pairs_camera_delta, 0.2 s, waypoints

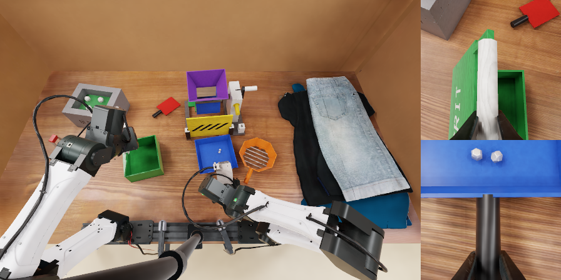R 43 162 780, -10 -11 99, 98 -16 8, 16. L -270 -8 662, -13 -16 98, 97 -24 9, 14. Camera 805, 0 -46 -89

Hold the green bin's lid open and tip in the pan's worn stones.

R: position x=-2 y=-2 z=-2 rotation rx=+0.3 ry=+0.2 rz=+0.4 grip=-16 | L: position x=-50 y=+4 z=-15 rotation rx=+0.9 ry=-2.7 rz=+1.5 grip=-5
